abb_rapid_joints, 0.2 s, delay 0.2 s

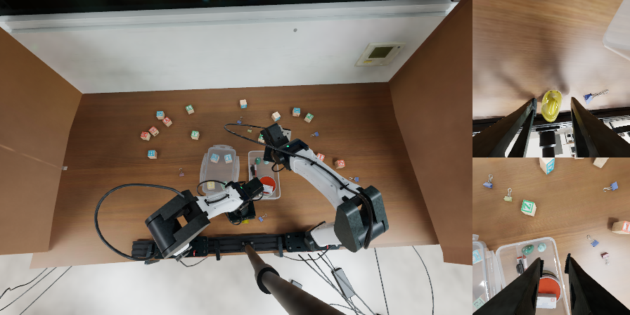R joints 26 92 63 -43 16 38, 331 -137 127, 39 -10 -92, -24 -97 0, 31. L joints -57 101 47 -37 19 -63, 98 -2 19, -29 -18 -94, 15 -98 14, 46. Camera 15 41 918, 36 -2 -93, -5 -100 0
T_ROB_R: MoveAbsJ [25.9,91.5,63.2,-42.9,15.7,38.1], vmax, fine, tool0;
T_ROB_R: g_MoveTo 30.7;
T_ROB_L: MoveAbsJ [-56.8,100.6,47.0,-37.4,19.3,-63.1], vmax, fine, tool0;
T_ROB_L: g_MoveTo 45.8;

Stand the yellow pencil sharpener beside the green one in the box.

T_ROB_R: g_MoveTo 29.8;
T_ROB_L: g_MoveTo 15.3;
